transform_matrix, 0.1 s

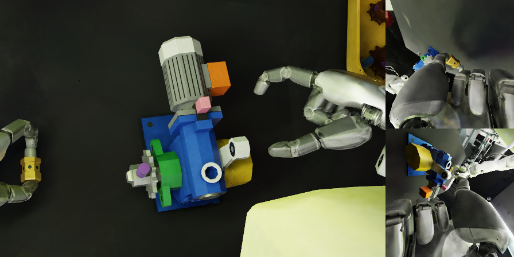R 369 -81 202, -24 68 -69, -95 -3 31, 80, tips -59 -52 201, -56 -144 200, -22 -77 100, -1 -79 92, 17 -86 81. L 336 232 63, 0 -51 -86, 100 8 -5, 45, tips -50 72 198, -49 128 200, -21 76 100, 0 78 94, 19 84 83. Camera 140 211 900, 29 -24 -93, -3 -97 24
right matrix: -0.185 -0.952 -0.245 0.369 -0.733 -0.032 0.679 -0.081 -0.654 0.305 -0.692 0.202; gripper: 0.080; thumb: -0.059 -0.052 0.201; index: -0.056 -0.144 0.200; middle: -0.022 -0.077 0.100; ring: -0.001 -0.079 0.092; little: 0.017 -0.086 0.081
left matrix: -0.089 0.996 -0.002 0.336 0.860 0.076 -0.505 0.232 -0.503 -0.047 -0.863 0.063; gripper: 0.045; thumb: -0.050 0.072 0.198; index: -0.049 0.128 0.200; middle: -0.021 0.076 0.100; ring: 0.000 0.078 0.094; little: 0.019 0.084 0.083

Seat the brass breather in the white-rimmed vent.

right matrix: 0.068 -0.975 -0.213 0.378 -0.811 -0.179 0.558 -0.068 -0.582 0.135 -0.802 0.222; gripper: 0.083
left matrix: -0.207 0.978 -0.015 0.351 0.722 0.142 -0.677 0.198 -0.660 -0.151 -0.736 0.095; gripper: 0.000; index: -0.049 0.128 0.199; middle: -0.020 0.076 0.100
